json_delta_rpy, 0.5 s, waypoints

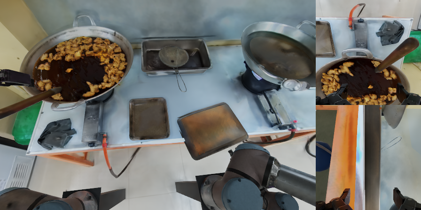R 196 -503 20, 97 26 -1, 0 1 100, 79. L 370 365 503, 46 0 -89, 0 100 0, 88. Camera 80 -6 856, 47 -9 -88, -10 -99 5

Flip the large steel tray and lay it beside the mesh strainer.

{"right": {"position": {"x": 43.2, "y": 10.4, "z": 6.4}, "rotation": {"roll": 0.1, "pitch": 0.0, "yaw": 0.0}}}
